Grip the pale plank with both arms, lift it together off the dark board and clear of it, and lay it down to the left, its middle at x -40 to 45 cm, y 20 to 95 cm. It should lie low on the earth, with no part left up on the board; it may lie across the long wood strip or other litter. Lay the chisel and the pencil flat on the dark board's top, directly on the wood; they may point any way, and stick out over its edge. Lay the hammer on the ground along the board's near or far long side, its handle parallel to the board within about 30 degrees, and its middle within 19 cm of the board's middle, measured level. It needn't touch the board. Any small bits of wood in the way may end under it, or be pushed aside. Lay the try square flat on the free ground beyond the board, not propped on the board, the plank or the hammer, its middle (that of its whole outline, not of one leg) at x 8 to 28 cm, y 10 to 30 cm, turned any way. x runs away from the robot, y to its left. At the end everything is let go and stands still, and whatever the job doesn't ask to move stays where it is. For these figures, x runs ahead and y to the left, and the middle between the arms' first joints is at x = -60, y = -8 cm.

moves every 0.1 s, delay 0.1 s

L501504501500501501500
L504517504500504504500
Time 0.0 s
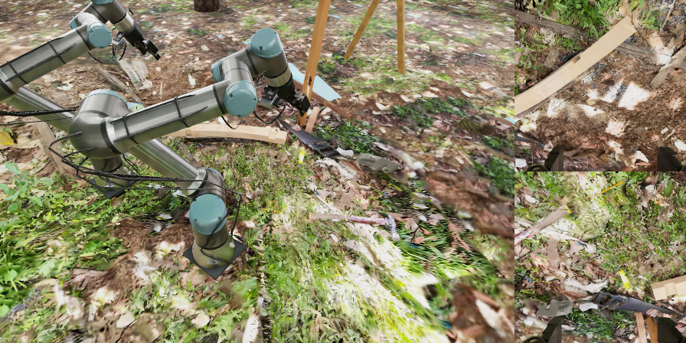C543 R532641480530587540419501559088 L388640589529587539420499560087

L509536508500509508500
L513558512499515512500
L514581514499521517500
L513602514498526520500
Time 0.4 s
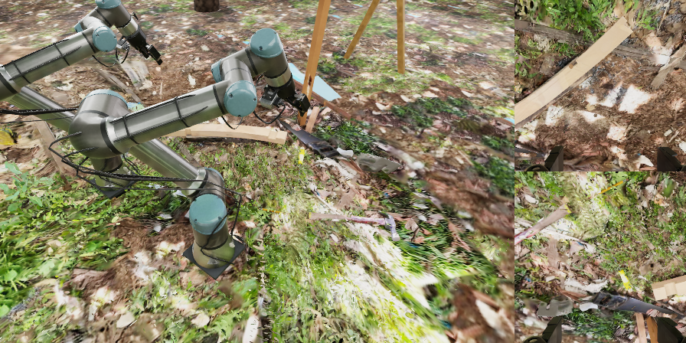C543 R532641480530587540419501559088 L389648591526589537424495565087

L508619511497531523500
L501631507495534524500
L498603503496527519500
L490606498495528519500
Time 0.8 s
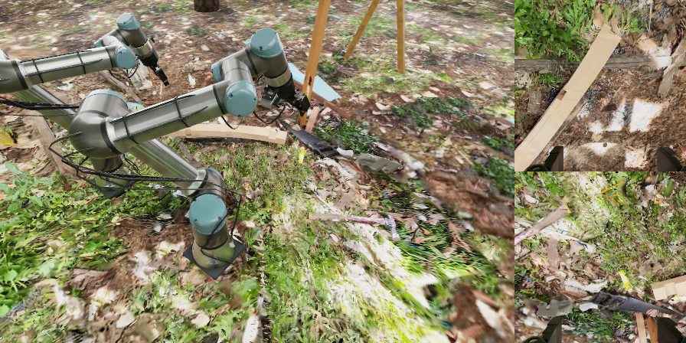C543 R532641480530587540419501559088 L392675594518594530444485581087

L483606493494529518500
L476611487492531518500
L471609483491531518500
L468599480491529516500
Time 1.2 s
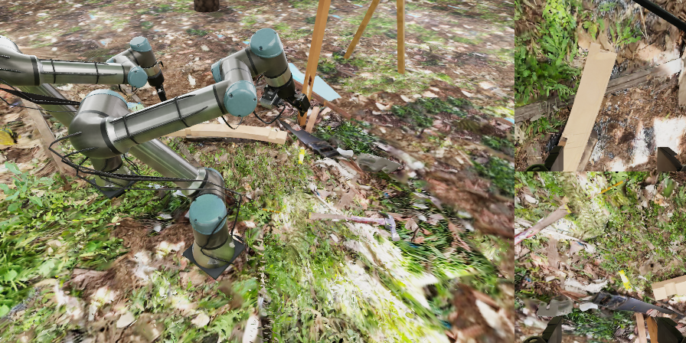C543 R532641480530587540419501559088 L389700593509597522468482593087

L470582480492525513500
L476560484494519509500
L484539489496512506500
L490522493498507503500
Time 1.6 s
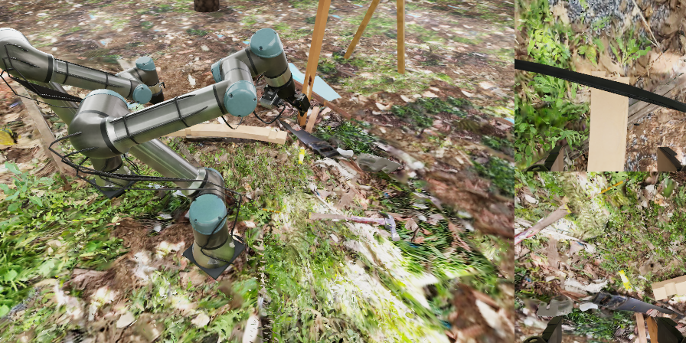C543 R532641480530587540419501559088 L382721588501599514491486599087

L495511496499504502500
L498505498
L499502499
hold
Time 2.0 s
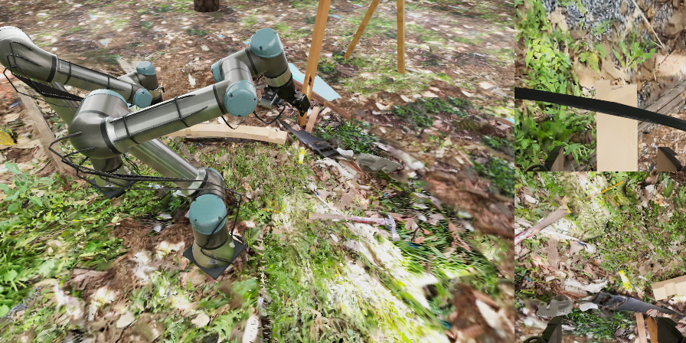C543 R532641480530587540419501559088 L380725587500599512495488599087

R502501502499498500500
R506503509497493499500
R513507521495485498500
R521513536491475497500
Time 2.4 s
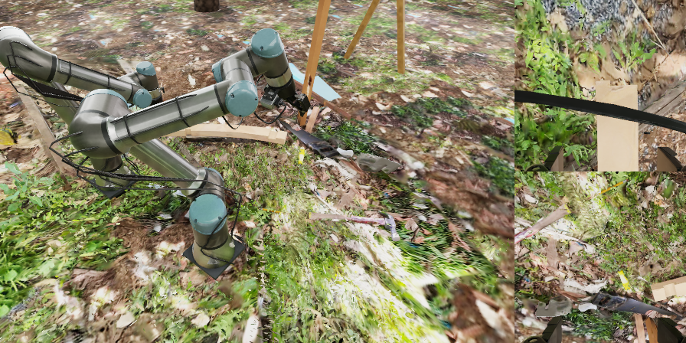C543 R533642481529587540418501557088 L380725587499599512496488599087

R527521555488464496500
R530533575485454494500
R529547597483445493500
R522563618482438491500
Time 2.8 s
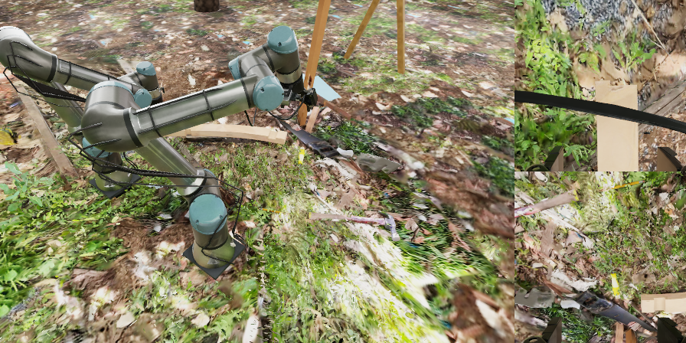C543 R538646492521590538406508532088 L380725587499599512496488599087

R514554597486451493500
R502568610486447492500
R487582622486443492500
R486568599489454493500
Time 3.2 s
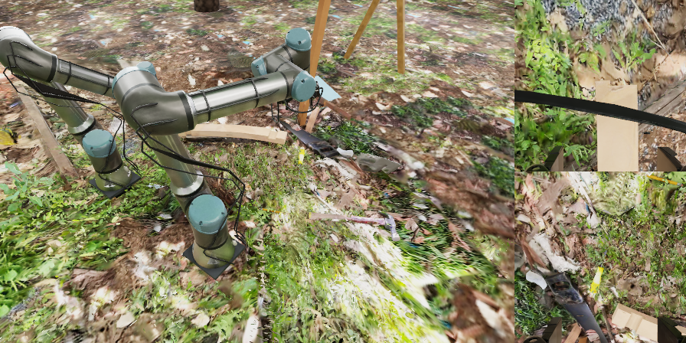C543 R542660518510594533402516485087 L380725587499599512496488599087

R470584612488449492500
R474564583491462494500
R458581595490456493500
R466563571493467495500
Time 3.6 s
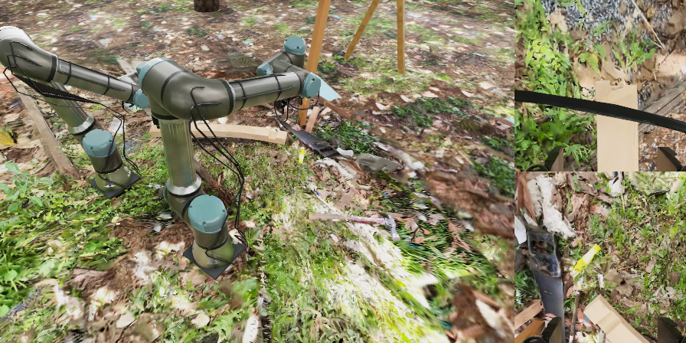C543 R537679543503596527417518447087 L380725587499599512496488599087

R449581583492460494500
R435594589491455493500
R444578571493463494500
R434585571492461494500
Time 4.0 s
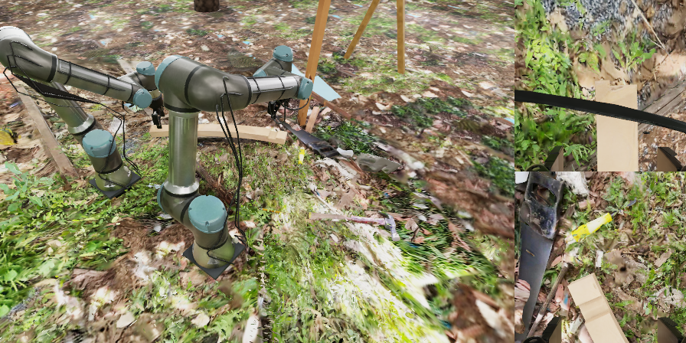C543 R525697563500598521440517422087 L380725587499599512496488599087

R432584563493463494500
R433579555493466495500
R444565543495473496500
R461545528496482497500
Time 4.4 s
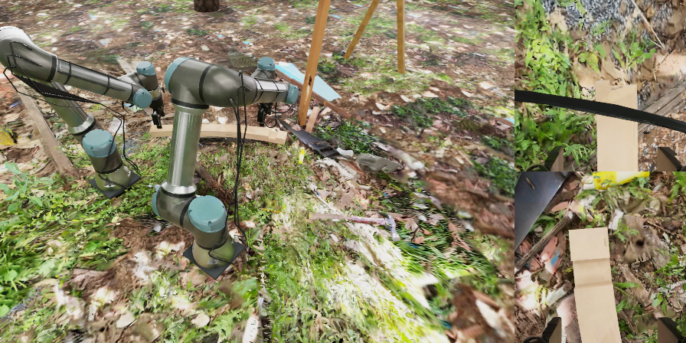C543 R509717578499599514468514406087 L380725587499599512496488599087

R477527517498489498500
R488514509499494499500
R494506505
R498503503
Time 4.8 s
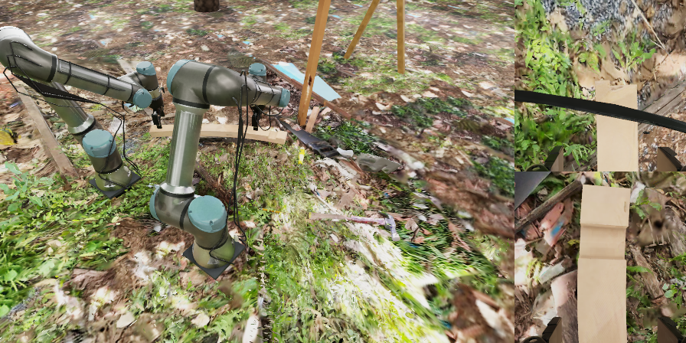C543 R502726583500599512480512403087 L380725587499599512496488599087

R499501502
hold
hold
hold
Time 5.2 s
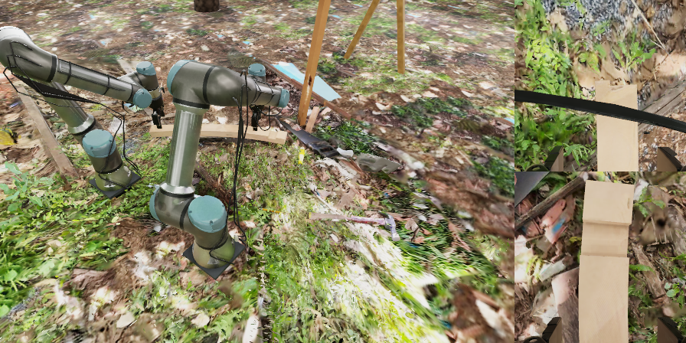C543 R502726584500599512481512403087 L380725587499599512496488599087

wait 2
R500504500 L500505502
R500509501 L500511504
R500514501500501500500 L500516506500500499492
R500517501 L500519507500501499492
R499519502500502499494 L500520507500501499488
R499520502500502499494 L500521507500501499488
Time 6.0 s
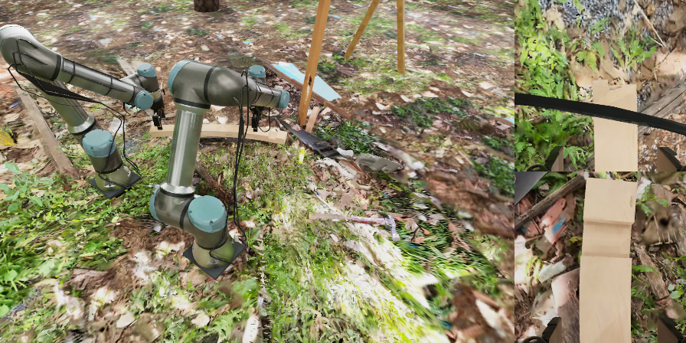C543 R502729584500599512480512403087 L380728588500599512496488599083

R499520502500501499492 L500522507500501499492
R499520502 L500522507500501499492
R499520502499501499495 L500522506500501499495
R499520502 L500522505500501499495
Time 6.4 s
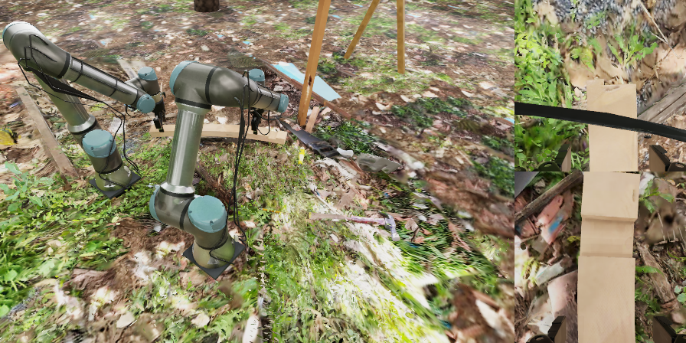C543 R502733585501599512479512403081 L380733590501599512497488599073

R499521501 L500522505
R500521501 L500523504
R500517501 L500519503
R500514500 L500515502
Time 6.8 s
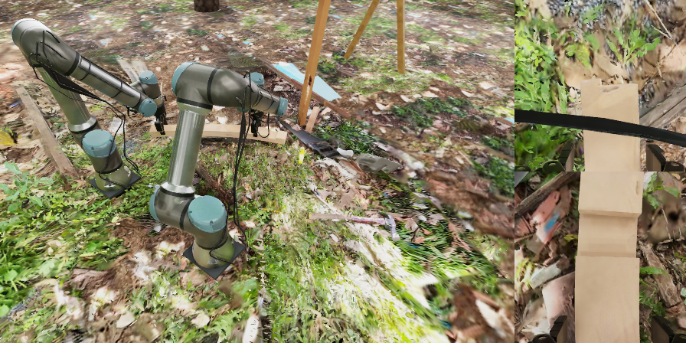C543 R502738586502599512479512403079 L380739591502599512497488599070

R499510500 L500511501
R499508500 L500507501
R499506500 L500505500
R499504500 L500503500
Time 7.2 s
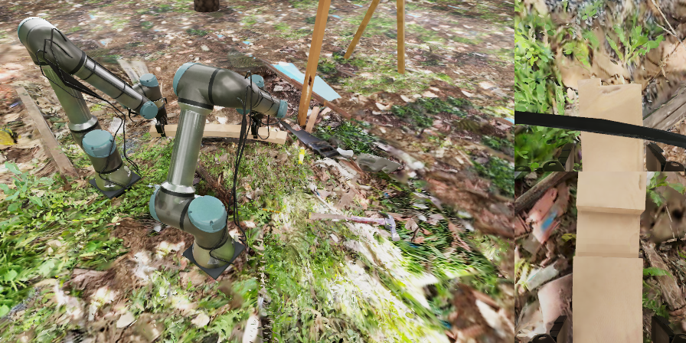C543 R502740586502599512479512403079 L380741591502599512498488599070

R499503499500500501486 L499502500500500500486
R500502499500500501486 L499502500500500500486
R500501499500500500460 L499501500500500500460
R500501499500500500460 L500501500499500500460
